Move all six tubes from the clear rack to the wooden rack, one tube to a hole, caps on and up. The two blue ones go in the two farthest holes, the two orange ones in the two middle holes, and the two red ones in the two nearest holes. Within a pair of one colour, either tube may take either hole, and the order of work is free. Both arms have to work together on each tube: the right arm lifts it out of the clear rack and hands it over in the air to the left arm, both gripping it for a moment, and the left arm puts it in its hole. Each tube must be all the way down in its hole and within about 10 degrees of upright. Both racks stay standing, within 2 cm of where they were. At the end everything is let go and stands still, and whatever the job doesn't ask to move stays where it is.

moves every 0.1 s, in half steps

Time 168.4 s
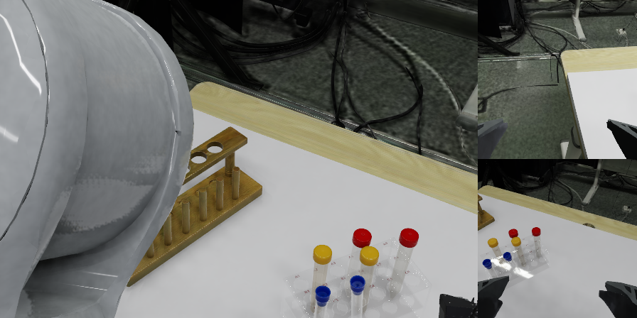C543 R558626337511561579599500487079e481601256 L448662456548561563580499440079e375618347

R495504504498498501460 L501498493502504499500
R488508508497496499460 L500496487501508497500
R474518519494488501463 L501492469502518495500
R460526527491484500482e512484483 L500486458505526491500
R443538540487476500493e519480480 L498482439508538489500
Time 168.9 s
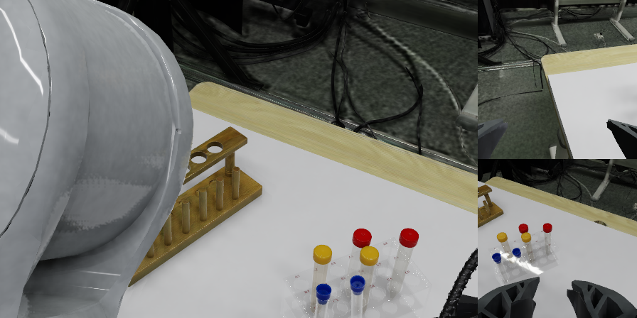C543 R553630341504565576600499495029e483599254 L450659449561555556569497428079e366615346

R428548544483470501500 L499478426509546487500
R422556554483468501500 L495478414509552487500
R417560558483466501500 L496476411508554485500
R422564560485470500500 L495478414508552485500
R431564561487474500500 L494480421509548487500
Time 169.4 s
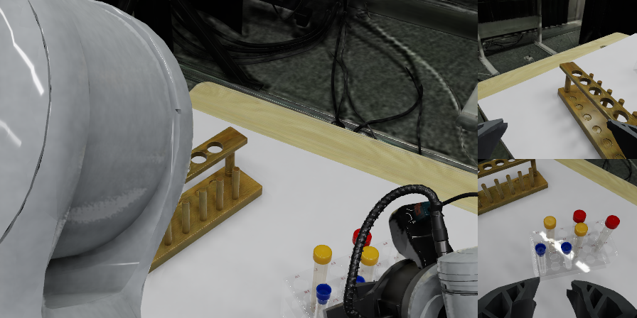C543 R534646354486575564598500521029e492598254 L451651427588540525528497404079e349605348

R451560551492482502500 L495486436507538490500
R469554543496490502500 L496488449505532491500
R484540527 L497492466504522494500
R491526518 L499498478503512496500
R497512508 L502498490
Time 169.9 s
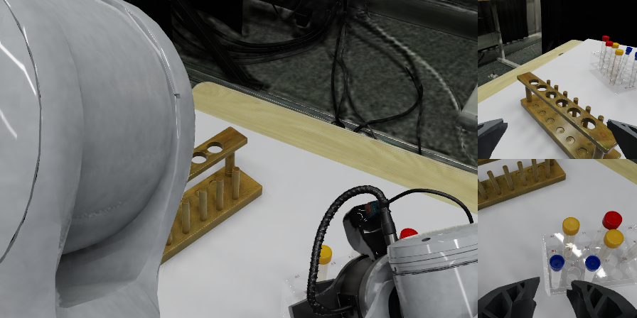C543 R528656362482577561596501527029e496601258 L450649417594534507507500400079e345602351

R499504503 L500500496
hold
hold
R499506507498500501500 L501500497498500501460
R499512512496500500500 L505500496498502501460
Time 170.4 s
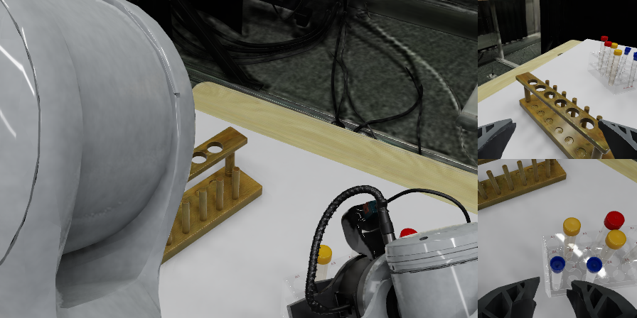C543 R528657363481578560596502527029e497602259 L450649417594534506507500400055e345602351

R496522524494500501500 L512498492500502500471
R493532532491500500500 L517494490501500502491
R491532533494500501500 L526492486
R491526528496498500500 L533492480500502500500
R494522520 L539492475498504501500
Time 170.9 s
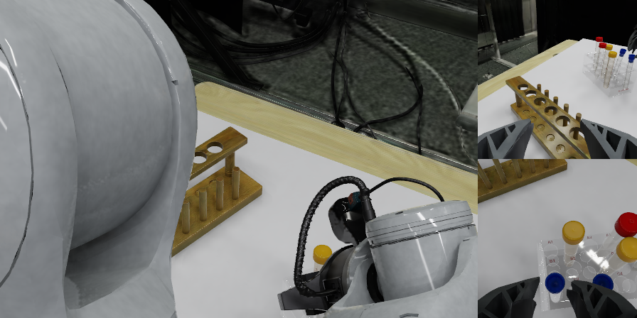C543 R527664369481581556596503527029e500605265 L456648413593536505506500400037e346603350

R496518515 L544488477
R499510507500500500480 L553482471501502502500
R499504503501500502480 L557482467501504502500
R501500502500500500489 L565480463501504502500
R500500500500500500494 L568480462499504503500
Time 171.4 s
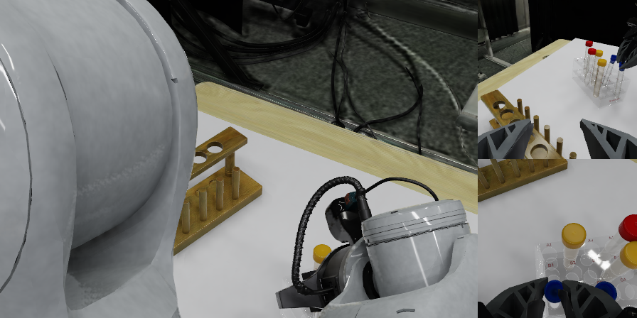C543 R526665370481581556596503528015e501606266 L469645405592539503503500400037e350606351

R500490500500500500494 L571478458
R498482501500500500494 L570478461501504502500
R500454504 L566480461
R502432504 L563476464501504502500
R503414507 L556482468
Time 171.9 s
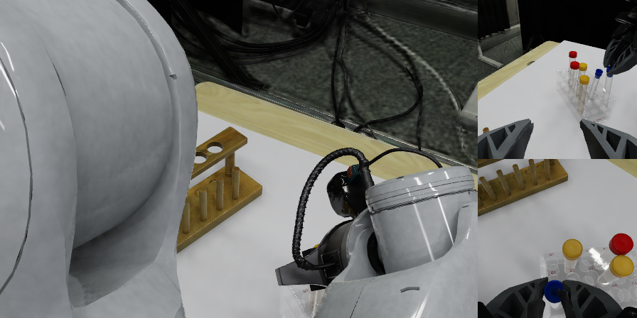C543 R526656371481581555596504527015e504605266 L484641396591541500500499400037e358612352

R504406509 L551482472500504500500
R503412512 L542486476
R501420513502498499490 L537486480
R484440527504490505490 L531490486501502502500
R469454543508482507490 L525492486
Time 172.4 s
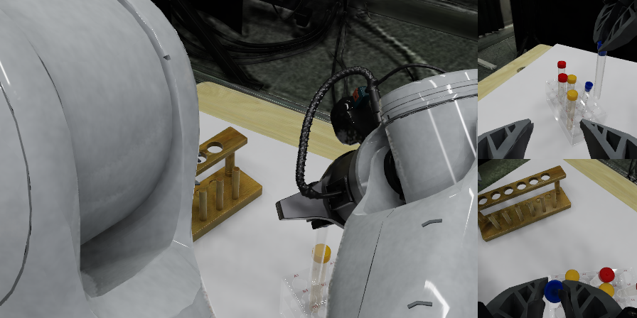C543 R523637375476580556595506532015e512603269 L493639390591542498498499400037e364615353

R452474558510474513490 L517492494
R444486566512468516490 L511494495
R448494559509472515490 L506496499
R459498550508478512490 L503498501
R472500535506484508490e524498528
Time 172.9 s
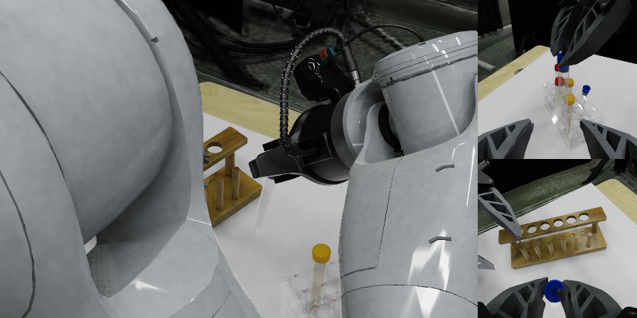C543 R511635388454571554584514553015e518605280 L495638389591542497498499400037e366616353

R482500524505490506490e523492516 L502498504
R495502509
hold
hold
hold
L510502498
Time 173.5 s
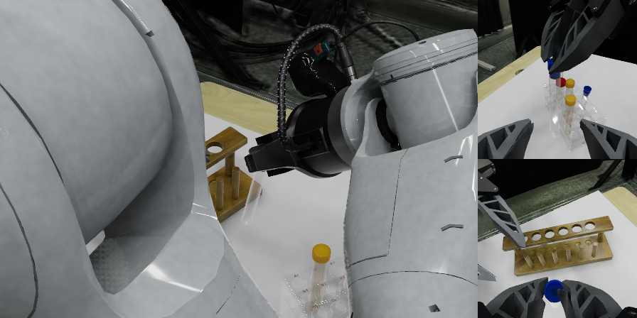C543 R510635390451569554582514556015e521604282 L495638390591542498498500400037e367616353

L521502497497500499500
L540506492493500499500
L556510492492500497500
L558508491495500498500
L550508494497500499500
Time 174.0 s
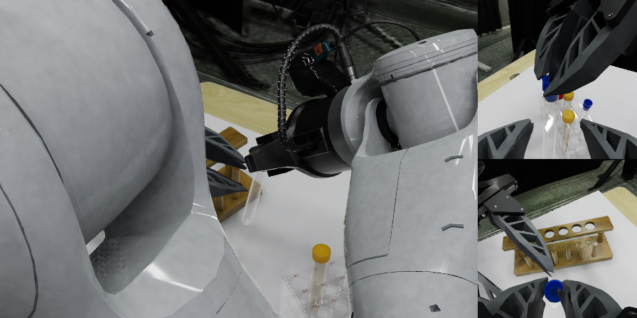C543 R510635390451569554582514556015e521604282 L506640388591541497499495400037e376619354

L538506496
L528506498
L515504500500500500463
L506502499500500500463
L501500497498500501478
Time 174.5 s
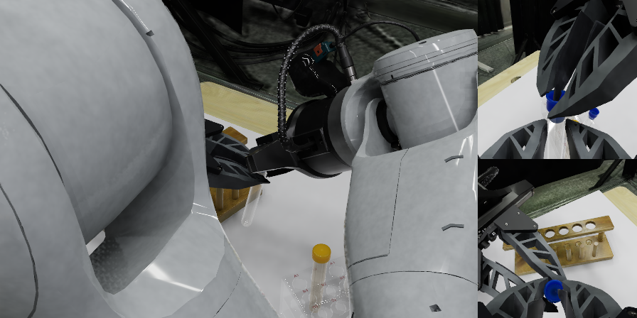C543 R510635390451569553582514556015e521604282 L511640389591541498500496400012e381620355

L500500491497502499489
L500500491497502499489
L500500491497502499489
L500500491
L500500491
L500500491
L500500491
L500500491
L500500491
L500500491
L500500491
L500500491
L500500491
L500500491
L500500491
L500500491
L500500491
L500500491
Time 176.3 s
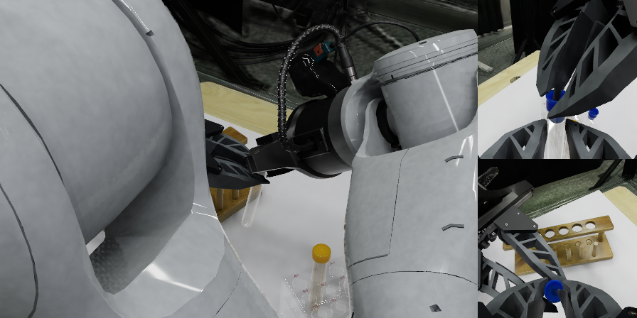C543 R510635390451569554582514556015e521604282 L511641389591541498500495400012e381620355

R500500500500500500514 L500500491
R500500500500500500511 L500500491
R500500500500500500507 L500500496
L499500507
L499500507
L501500506
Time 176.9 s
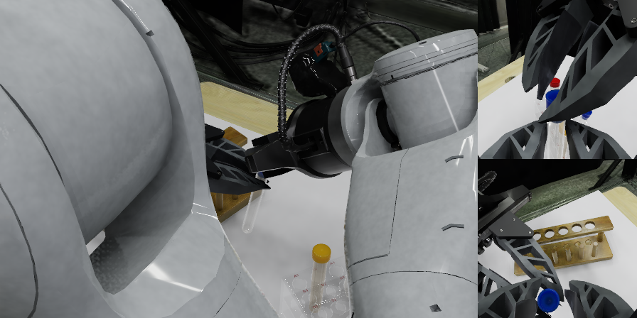C543 R510635390451569554582514556025e521604282 L511641387591541496498494400012e380620355

R504492494 L500500504
R510486489
R527474472499502498500
R538468458
R558492440498508492500e507458435 L499502512
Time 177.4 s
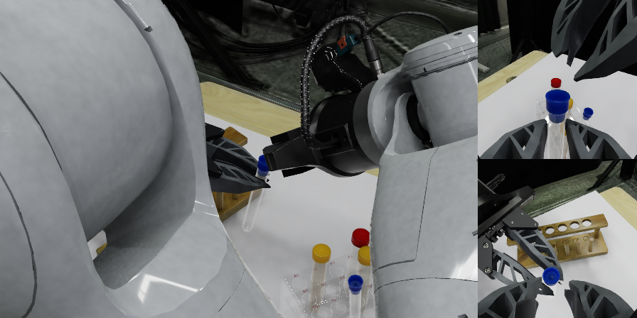C543 R516630385453569555583513555025e521601277 L511641388591541497499494400012e381620355

R572518427500514487500e489458419 L497502521501500497490
R580552412497520484500 L491504548501500493490
R581570409497522484500 L486512568500500491490
R571580421498522486500 L478518600501498488490
R562584434496522486500 L473520618502498486490
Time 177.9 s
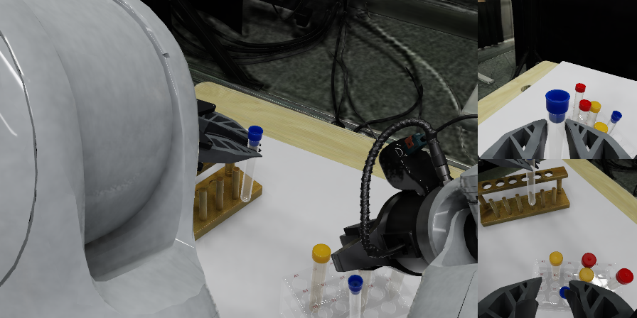C543 R535643366474574561591499541025e513596261 L508642404595532496498495400012e381619361

R535578466497514493500 L464522631503498488490
R514570491498508496500 L459522629502498490490
R501550506 L458518608
R494532511 L458514586499498498490
R496514511 L470508554
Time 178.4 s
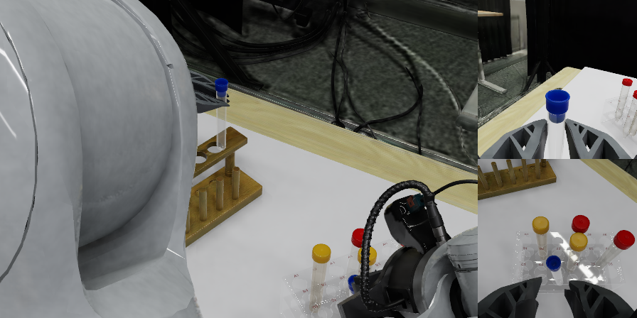C543 R538656365479576562593496536025e509598260 L499646429597525497498496400012e382617373

R497506504 L477508535
L491502513
L496500506
hold
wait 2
R497506504 L498508501
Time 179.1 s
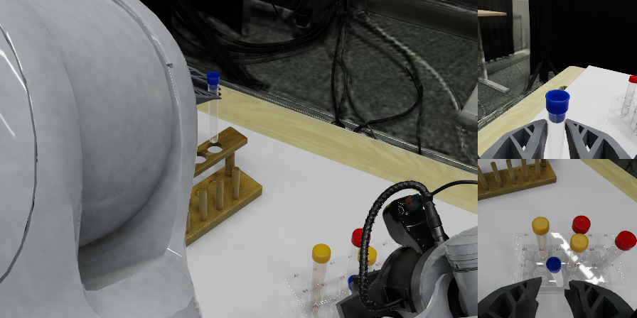C543 R538656366479576562593496536025e508599261 L497646432597525498499496400012e382617375

R495512509501500497500 L499518503
R490522522505500491500 L500538500
R485532529505500487500 L502552499
R480532529503498492500 L503564496
R484526527503498496500 L501568497
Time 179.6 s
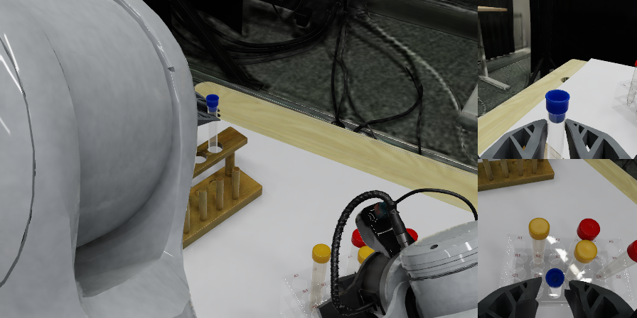C543 R536663371485576564593488536025e506601263 L497657433597525498499496400012e384617376

R495520522 L503558496
R494516516 L501546497
R498508510500500500483 L503530496
R498502505500500500483 L503524496
R501498502500500500491 L503512496
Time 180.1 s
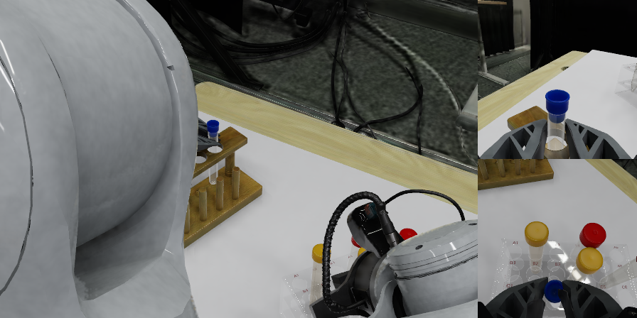C543 R535666374485575564593488536015e506603265 L497666433597525498499495400012e388617377

R500498500500500500494 L503504496
R500488500500500500494 L503500496500500500514
R499478498500500500494 L503500496500500500508
R496450497 L492496497500500500506
R493430494 L479496499
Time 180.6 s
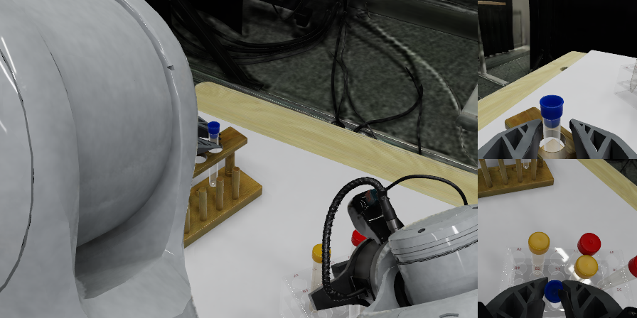C543 R534659373485575564593488536015e507602264 L496666432597525498499496400021e387617377

R491410495 L463480502
R490404493 L454464501
R487406500 L470432501
R484414503500498500490 L487412500
R464434521500490509490 L501408478503502501500
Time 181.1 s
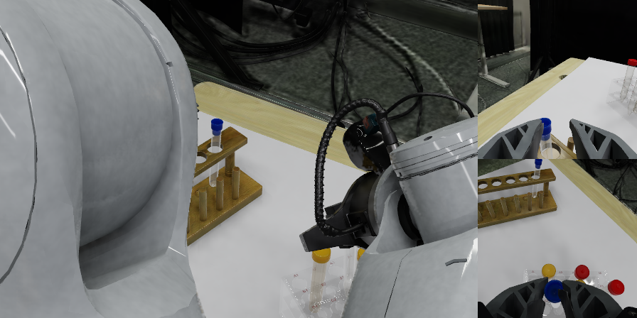C543 R530638373483575563592491537015e511598262 L490652432597526498499495400021e377616373

R450452539499484516490 L504424456504500503500
R434476557497478521490 L510442412504502509516
R428492569497476526490 L512454380504502514516
R435502563498480523490 L516468358502504514509
R448504555498484519490 L517478356502504514500
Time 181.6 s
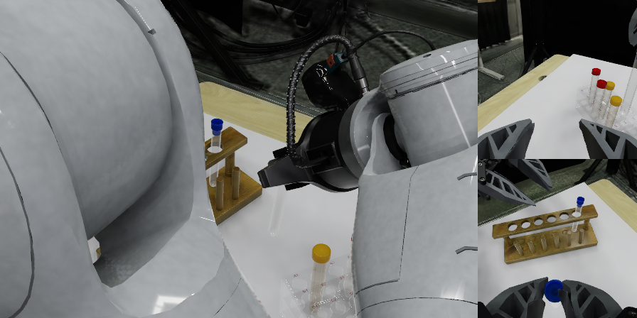C543 R514635386458571556585509552015e521601275 L493640408593536498499498400036e369616362

R464504537497488512490 L514484379503502512500
R478502524499492507490 L514484397502502508500
R490500511 L508490432
R495498504 L508494455499502503500
L502500481
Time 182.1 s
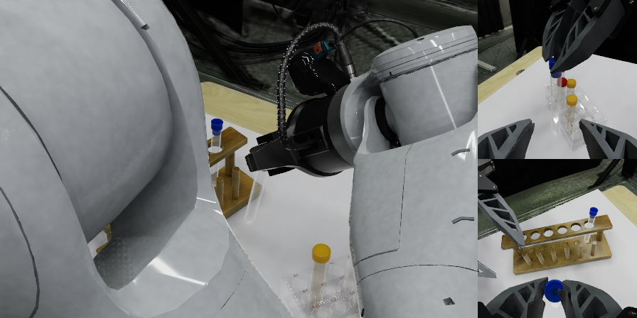C543 R510635391452570553582514556015e523602282 L495638390591542498498500400036e366616354

L500498491
hold
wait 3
L510502502
L521504501
L544506504
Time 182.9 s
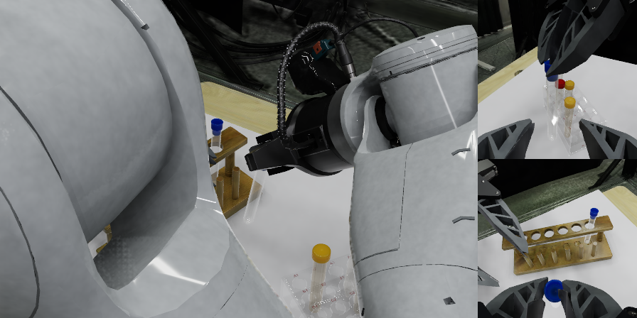C543 R510635391452570553582514556015e523602282 L498639389591542498498499400036e368617354

L557508504
L557506504
L549506501
L538506500
L530504499
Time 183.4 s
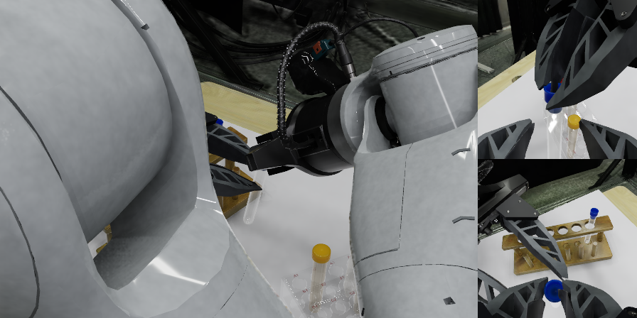C543 R510635391452570553582514556015e523602282 L509640390591542498498499400036e379620356

L518502501500500500464
L507500501500500500464
L503500501500500500479
L502500499500500500489
L502500499500500500489
L501500497500500500489
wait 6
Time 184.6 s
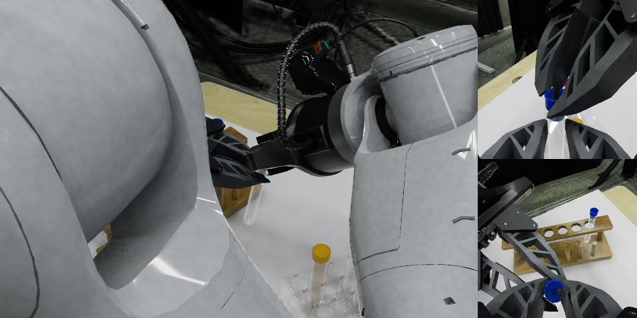C543 R510635391452570553582514556015e523602282 L511641390591542498498500400012e380620357

R500500500500500500514
R500500500500500500511
R500500500500500500507
L497500504
L499500503
L499500503
R506494493
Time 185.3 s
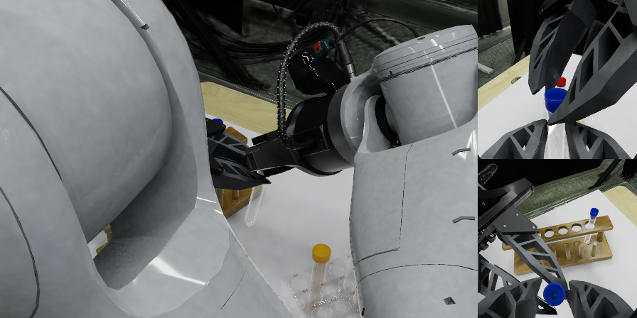C543 R510635390451569553582514556025e523602281 L511640389591542498498500400012e380620357

R510486489
R528474474
R540466464499504498500
R564488453498512492508 L496502511499500498490
R577514447499520489508 L493504519500500496490
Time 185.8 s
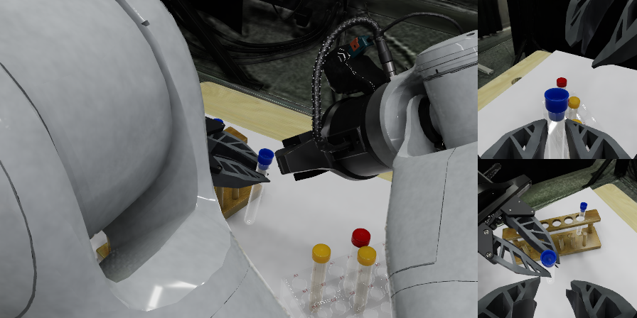C543 R519630383456571556585512552030e524598275 L511640390591541498498499400012e380620357

R588546442498526486505e470480437 L482508542501500493490
R594564441495532485500e461488441 L475510556501500488490
R584576448494530487500 L461516587504498485490
R574580459497526488500 L454520601503498483490
R545576483497518493500 L447522613502496486490
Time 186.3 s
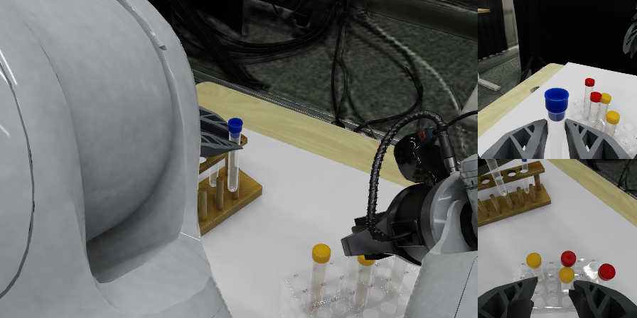C543 R540646372479576562595501531032e515597265 L503643408596529498497501400012e376618362

R523570502496512497500 L444520612502496486490
R505548515 L449518594503496492490
R498530514 L454516577
R500512509 L471506547
R502504504 L480504533
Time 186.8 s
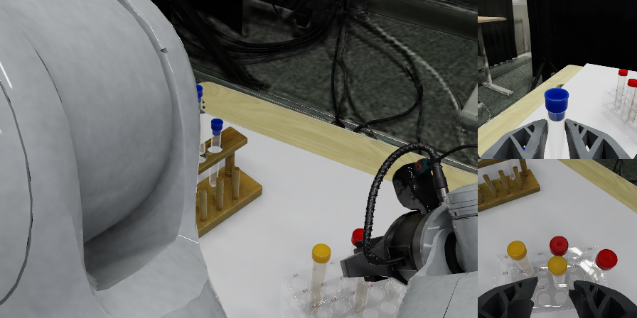C543 R541655374482577562596501528032e514600267 L492646426597524500499502400012e374617369

L493500514
L497500508
hold
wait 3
R498506505 L500506500
R496512511501500497500 L500516500
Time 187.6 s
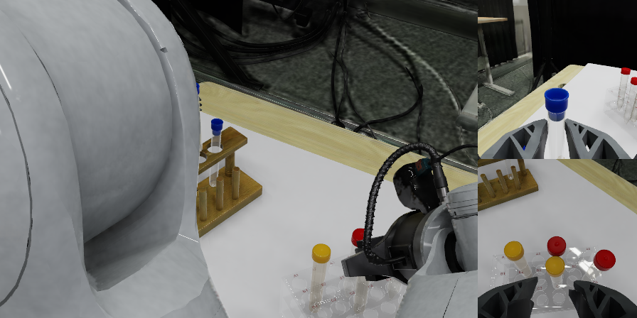C543 R541656375483577562596500527032e514601268 L491647427597524500500502400012e375617370

R492524521 L501536497
R489534529 L503552496502502499490
R489534529 L503564496
R490528527500500500500 L502568499
R494520520 L503558496
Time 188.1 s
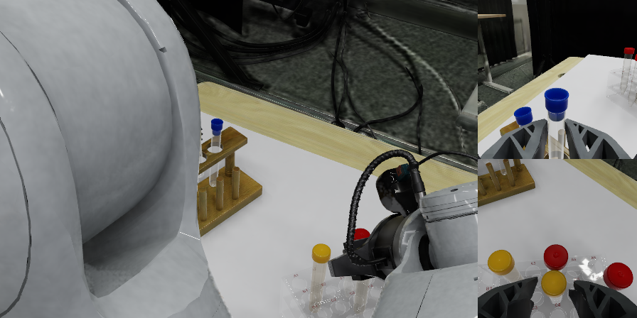C543 R540663381483577562596499527032e513604272 L491660427597523500499504400012e378617371

R494516516 L503546496
R497508508502500499481 L503532496
R499502503500500500481 L501524497
R500500500500500500488 L503512496
R499500498500500500493 L504504498
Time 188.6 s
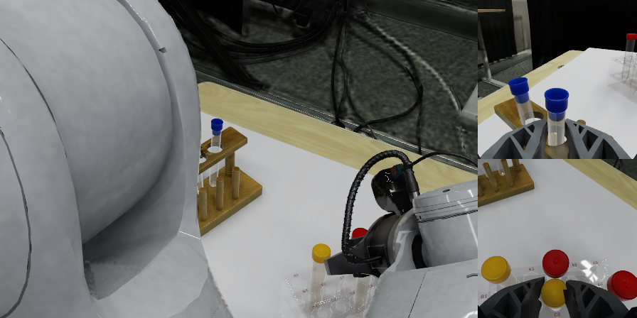C543 R539664382484577562596498527021e513605274 L491667427597524500499503400012e381618372

R499490498500500500493 L504500498500500500514
R499480498500500500493 L503500496500500500509
R500450500 L492498497500500500506
R500428500 L481496498
R500408500 L464482499
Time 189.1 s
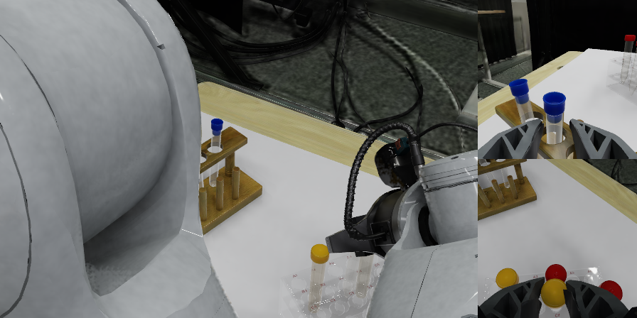C543 R539654382483577562596499527021e515603273 L489665427597523500499503400021e379617371

R500402500 L456468501
R495406503500498500490 L471438498
R489414505500496500490 L487416500
R462434513503486505490 L503412483500500500500
R439452520504480509490 L507424468500500504500
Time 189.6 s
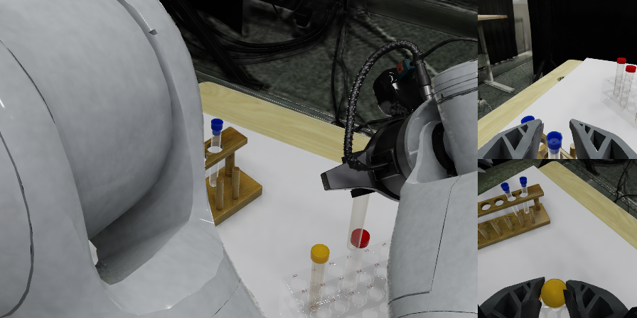C543 R533634384477576561594502533020e521599273 L485649425597525500499502400021e369615367

R415482526502474514490 L520440425498502510516
R399498529504468518490 L528448399500502513516
R411508526503472516490 L534464374498502514509
R427512523502478514490 L535474371498502514500
R450508516501484511490 L534482387497504512500
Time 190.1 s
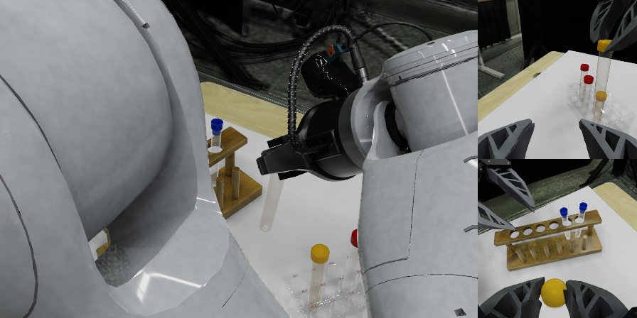C543 R513635389454570555584513553020e524601279 L492640401593538499499501400036e365615358

R469504510501490506490 L529486410496504511500
R487500506 L517492441499500507500
R494500501 L512492459499500503500
L504498480
L503498492
